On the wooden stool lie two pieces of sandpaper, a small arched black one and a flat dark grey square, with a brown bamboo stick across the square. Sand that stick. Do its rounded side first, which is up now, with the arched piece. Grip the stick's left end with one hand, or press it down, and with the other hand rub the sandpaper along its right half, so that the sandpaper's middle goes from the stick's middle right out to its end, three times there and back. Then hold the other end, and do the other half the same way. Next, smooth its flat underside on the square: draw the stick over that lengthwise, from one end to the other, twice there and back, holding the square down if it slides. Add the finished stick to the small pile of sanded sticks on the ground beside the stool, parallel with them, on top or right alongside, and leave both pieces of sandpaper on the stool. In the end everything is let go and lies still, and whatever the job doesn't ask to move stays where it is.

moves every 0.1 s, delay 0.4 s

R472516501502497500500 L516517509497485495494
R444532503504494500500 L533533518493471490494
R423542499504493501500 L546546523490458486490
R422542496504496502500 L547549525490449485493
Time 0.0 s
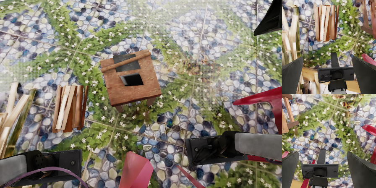C572 R583566313495588548600502506087 L408565297497588547600501505087

R425541497505499501500 L545551526489445486489
R427542498505501501500 L546550527490443486493
R427542499505501501500 L546549529491442486490
R428544502505501501500 L548549529491442486493
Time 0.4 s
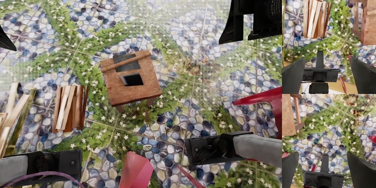C572 R559579315487586550597502522087 L422578303496593536594492532076

R427550503504500499500 L549550529490443486490
R428552502503500499500 L550551529490443486493
R429551503504499499500 L551551528490444485490
R429549503505498499500 L553550526489444483493
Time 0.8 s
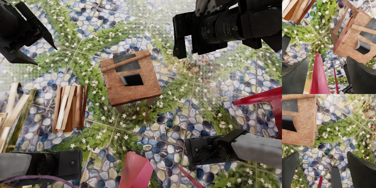C572 R531593316479581555595503532087 L438594312493598521564488576063

R444551502504499498500 L546553521490452485493
R457551503504500499500 L539556516491459487500
R477549506503503501500 L525561506492472491500
R493553503502503500500 L515563500494483495500
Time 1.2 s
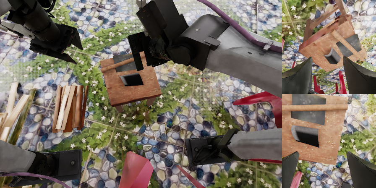C572 R504611317475579556592501539087 L453611321498600509516492598051

R503541499500503498500 L508544495495491497500
R505524497499503497500 L505524493495496498500
R501506500 L506507496498498498500
R498500502 L506503499
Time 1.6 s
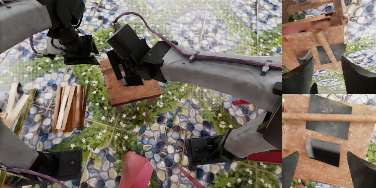C572 R493630318473577558591500541087 L461632326505600505483496598048

R498500501 L506503498
R498500501 L506503497
R498500501 L505503497
R498500501 L506503497
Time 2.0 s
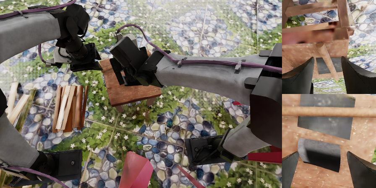C572 R494634317476578557591499540087 L461635326505600503480498598048

R498500501 L506503497
R498501501 L506503497
L506503497
L506503497
R500502500 L505503498
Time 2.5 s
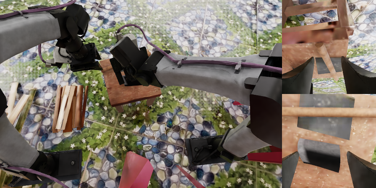C572 R494634317476578558592499539087 L461635326505600503480498598048

R500502500 L503502499
L501502499
L500502499
L500502499
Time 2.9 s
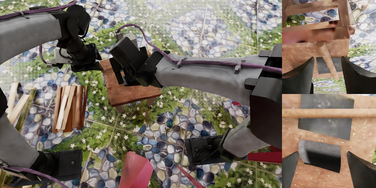C572 R494633318476577559592499539087 L462635325506600503480499598048

hold
hold
hold
hold
R500501497
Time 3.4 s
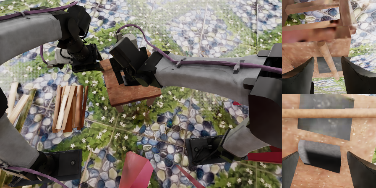C572 R494634318476577559592499539087 L462635325507600502480499598048

R500502494
R501503493
R502506494
R503506496500501500500
R503506497
R503508497 L501503498
R503509498 L503504497499501500500
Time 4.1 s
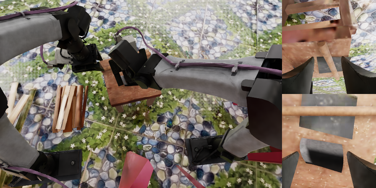C572 R493635316476577559592499539087 L462635325507600502480499598048

R503510498 L504504496
R504508498 L504505496
R503505499 L503506496
R503503499 L502505497
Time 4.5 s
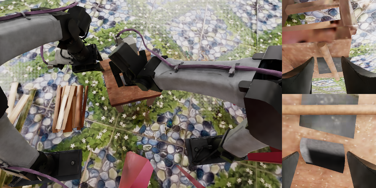C572 R493636316475576560592500538087 L462636325507600502480499598048

R503503499 L501505498
R503503499 L501506500
R503503499 L501507499
R503503499 L501508499
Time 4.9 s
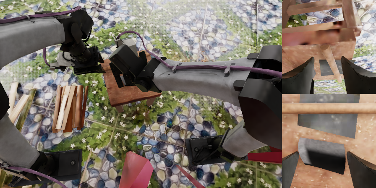C572 R493638316476577559592499538087 L463638323507600501481500598048

R503503499 L501508499
R503503499 L500507499
R503503499 L500507499
R502502499 L500507499
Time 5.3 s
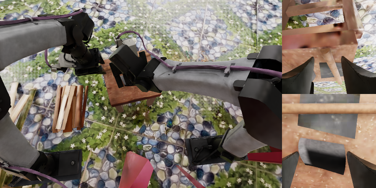C572 R493638316476577559592499538087 L464641323507600502481500598048

L500506500
L500507499
L500508500
L500500500
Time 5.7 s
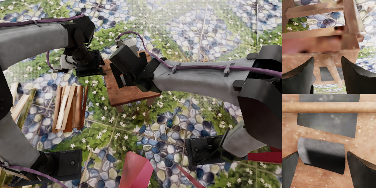C572 R493638315476577559592499538087 L464643323507600502481500598048

R500500500
hold
hold
hold
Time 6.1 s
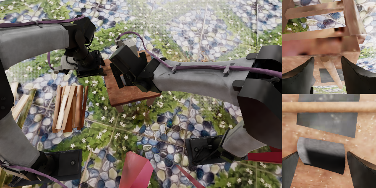C572 R493638315476577559592499538087 L464644323507600502481500598048

hold
R500502500 L500501501500500500494
R500504500 L500502501500500500494
R500504500 L500502501500500500490
R500502500 L499502501500500500493
L499502500
L499502500
L499502500
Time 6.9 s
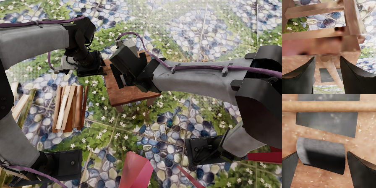C572 R493639315477577559592499538087 L464644323508600501480500598040

L499502500
L499502500500500501493
L499502500500500501493
L499502500
L499502499
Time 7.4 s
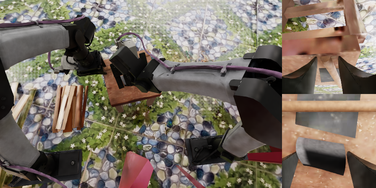C572 R494639315477577559592499538087 L464644324508600502480500598035

L499502499
L499502499
R499500500500500500460 L499502499500500501494
R499500500500500500460 L499502499500500501494
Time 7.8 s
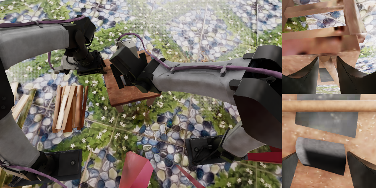C572 R494639315477577559592499538087 L464644324508600502480500598031

R499500500500500500460 L499502499
R499500500500500500460 L499502499
R499500500500500500460 L499502499
L499502499
R499485501 L499502499500500501495
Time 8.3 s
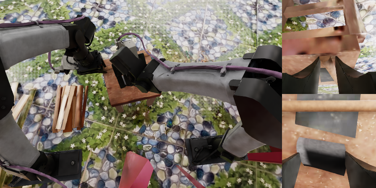C572 R494639315477577559592499538076 L464644324508600502480500598026

R499470501 L499502499500500501495
R498461503 L499502499
R491454516503499504490 L498502499500500501495
R483447530504498508490 L498502499500500501495
R484452529504498508490 L498502498
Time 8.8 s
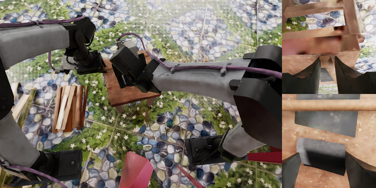C572 R495639314479579557593497538076 L464644324508600502480500598022

R487466535503497507490 L498502498499500501491
R488480538501495505490 L498503498499500501491
R488486535500495504490 L498503498499500501493
R489503526499495502490 L498504498499500501484
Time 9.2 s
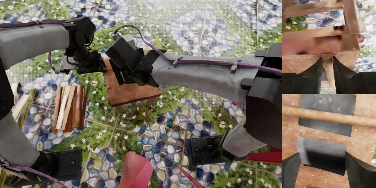C572 R492630319478578558593499538076 L464644324508600502480500598018

R488513517499495501490 L498505498499500501484
R488511512500496501490 L498506498499500501484
R490508510500497502490 L498506498
R490502510501498503490 L498506498
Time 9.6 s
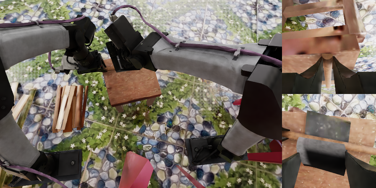C572 R489627328474577559592501539076 L464644324508600502480499598016

R490502509502498503490 L498506498
R491503507501498503490 L498506498
R493502506501498502490 L498506498
R495502505 L498506498
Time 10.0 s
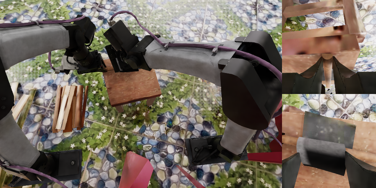C572 R487635330474578557592501540076 L464644324508600502480499598016

R497504504 L498506498
R498507504 L498506498
R499510502 L498506498
R501510501 L498506498
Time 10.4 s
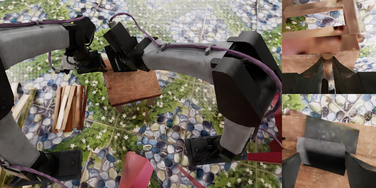C572 R486636331473577558592502540076 L464644324508600502480499598016

R502510500 L498506498
R503510499 L498506498
R503510499 L498506498
R503510499 L498506498
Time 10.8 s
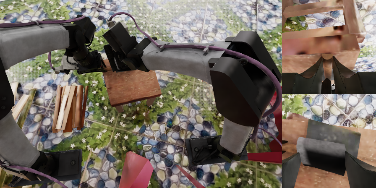C572 R485636332471575559592503540076 L464644324508600502480499598016

R503510499498498499490 L498506498
R503510499498498499490 L498506498
R503510498498498498490 L498505498
R503510498497498498490 L498505498
R503510498497498498490 L498505498
R503510498497498499490 L498506498
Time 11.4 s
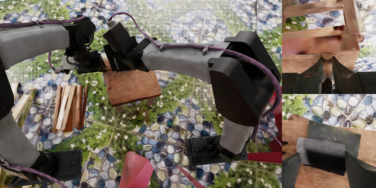C572 R484636332471575560591503540076 L464644324508600502480499598016

R502510497498498499490 L498506498
R502510497497498499490 L498505498
R502510497497498498490 L498505498
R503510497497499498490 L498506498
R503510497497499499490 L498505498
R503510498497499499490 L498505498
R503510497497499498490 L498505498
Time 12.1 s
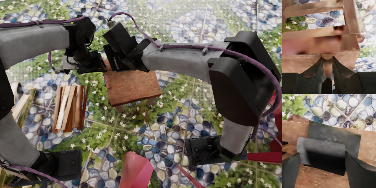C572 R484636332471575560591503541076 L464644324508600502480499598016

R503510497497498498490 L498505498
R503510497497499498490 L498505498
R503510498497499498490 L498506498
R503509498497499499490 L498506498
R503509498497499499490 L498505498
R503510497497499498490 L498505498
R503510497497498498490 L498505498
R517515496495499496490 L498506498
R531520494493499493490 L498505498
R544525491491499491490 L498505498
R547524491491500490490 L498506498
R554522495492501491490 L498505498
R560522498493501492490 L498505498
R568521500493501493490 L498505498
R558521498493501492490 L498505498
R557520498493500492490 L498505498
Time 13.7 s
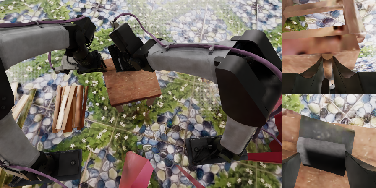C572 R492637332471576558591503542076 L464644324508600502480499598016

R557519497494500493490 L498505498
R564518499494500493490 L498505498
R567518500494501493490 L498505498
R565517500494500494490 L498505498
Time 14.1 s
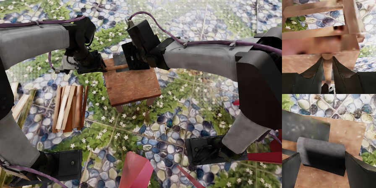C572 R502637334471577557591504541076 L464644324508600502480499598016

R535514493494499495490 L498506498
R504511486495497496490 L498506498
R480508481496495497490 L498506498
R480508482496495498490 L498505498
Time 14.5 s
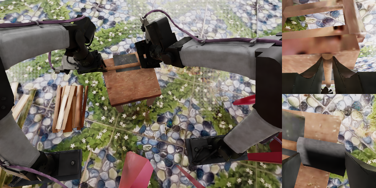C572 R518638337472577557592504540076 L464644324508600502480499598016

R468507481495495499490 L498506498
R459507481494496500490 L498505498
R450507480494497501490 L498505498
R460507482495498501490 L498505498
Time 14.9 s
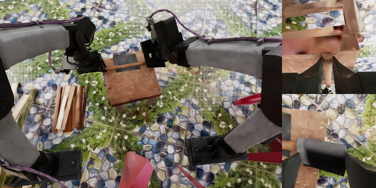C572 R517638336474577558591500541076 L464644324508600502480499598016

R462507483495499501490 L498505498
R460507483495500501490 L498506498
R453506482496499501490 L498505498
R461507483496499501490 L498505498
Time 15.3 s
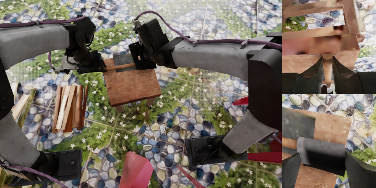C572 R504637333473578557590500543076 L464644324508600502480499598016

R462507483495499501490 L498505498
R460508483495499500490 L498506498
R463507485496499501490 L498505498
R490510489496500499490 L498505498
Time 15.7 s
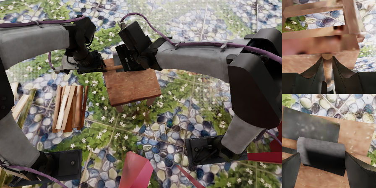C572 R492637331474578557590500543076 L464644324508600502480499598016

R519512495495501497490 L498505498
R537514500494502495490 L498505498
R539514499494502495490 L498505498
R549514502494502495490 L498505498
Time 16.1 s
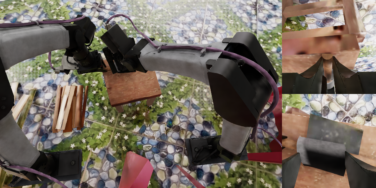C572 R484637329473578557590500543076 L464644324508600502480499598016

R556514504495501495490 L498505498
R564513505495501494490 L498505498
R556513503495501494490 L498505498
R554513502495500494490 L498506498
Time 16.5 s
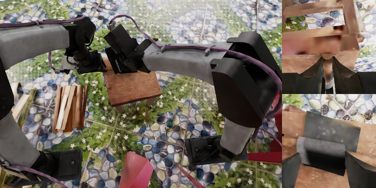C572 R488637330472578557591502542075 L464644324508600502480499598016

R554512501495499495490 L498506498
R561511502495500495490 L498505498
R554511501495500495490 L498505498
R552511500495500496490 L498505498
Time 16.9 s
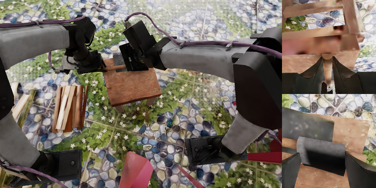C572 R503637333473578556591502541075 L464644324508600502480499598016

R552510500496499497490 L498506498
R546509498496499496490 L498506498
R519508493496498496490 L498505498
R491504487497496498490 L498505498
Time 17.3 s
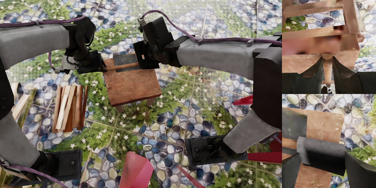C572 R514638335473579556591503540075 L464644324508600502480499598016

R475502484497495499490 L498506498
R474502485497495500490 L498506498
R463502484497496501490 L498506498
R458503485496498501490 L498505498
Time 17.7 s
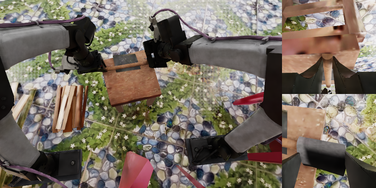C572 R521638337474579556592503539075 L464644324508600502480499598016

R451502485496498501490 L498505498
R461503486497499502490 L498506498
R463503487497500501490 L498505498
R461503487497500501490 L498505498
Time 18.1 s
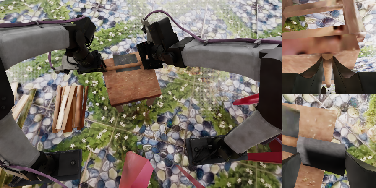C572 R510637334474579556590500543075 L464644324508600502480499598016

R452502486497500501490 L498505498
R461503486497499501490 L498506498
R462503487497500501490 L498505498
R461504487497500501490 L498505498
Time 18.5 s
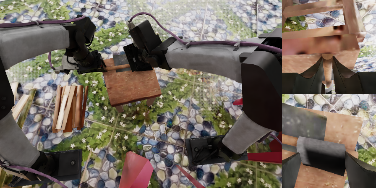C572 R500637332474579556590500543075 L464644324508600502480499598016

R464503488497500501490 L498505498
R491506493497501500490 L498505498
R518509499496502498490 L498505498
R536511503496503496490 L498506498
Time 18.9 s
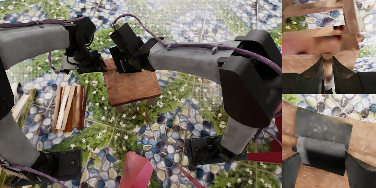C572 R486637329474579556590499543075 L464644324508600502480499598016

R538511502495502496490 L498505498
R550511505495502495490 L498505498
R556511506496502495490 L498505498
R563511506496501495490 L498505498
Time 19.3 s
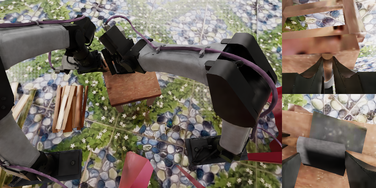C572 R485637328473578556590501543075 L464644324508600502480499598016

R554511504495501495490 L498505498
R553510503495500495490 L498505498
R553509502496499496490 L498506498
R559509502496499496490 L498506498
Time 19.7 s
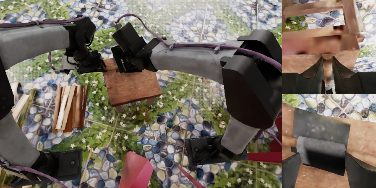C572 R496637331473578556591502541075 L464644324508600502480499598016

R551509501496500496490 L498505498
R550509501496499496490 L498505498
R550508500496499497490 L498505498
R546508499496499496490 L498505498
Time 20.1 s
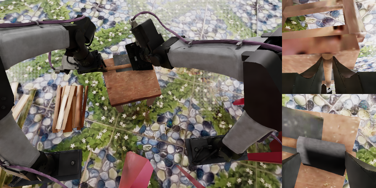C572 R509637334473579556591502540075 L464644324508600502480499598016

R518506494497498497490 L498506498
R490503488498496498490 L498506498
R474501485498495499490 L498505498
R473501486498495500490 L498506498
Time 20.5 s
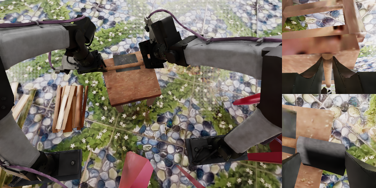C572 R521638336473579555592504539075 L464644324508600502480499598016

R463501485497496502490 L498505498
R459502487497498502490 L498505498
R452501486497499502490 L498506498
R460502487496499502490 L498506498
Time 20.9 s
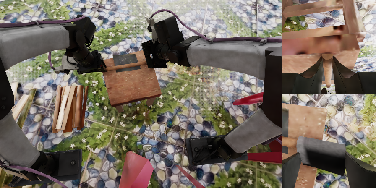C572 R518638335474579556591500542075 L464644324508600502480499598016

R461502487496500502490 L498505498
R461502488497500501490 L498506498
R458502487497500501490 L498506498
R461502486497499501490 L498505498
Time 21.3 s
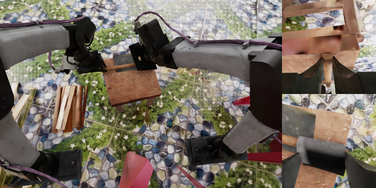C572 R505637332473579556590500544075 L464644324508600502480499598016

R474502490497500502490 L498505498
R479503492497500502490 L498505498
R480503492497500501490 L498505498
R478502491497499501490 L498505498
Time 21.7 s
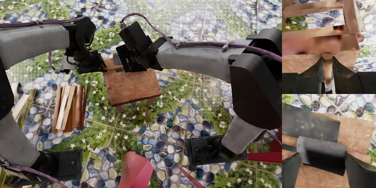C572 R494637330474579555590499543075 L464644324508600502480499598016

R479503490497499501490 L498505498
R482503491497499501490 L498505498
R484503492497499501490 L498505498
R484503491497499501490 L498505498
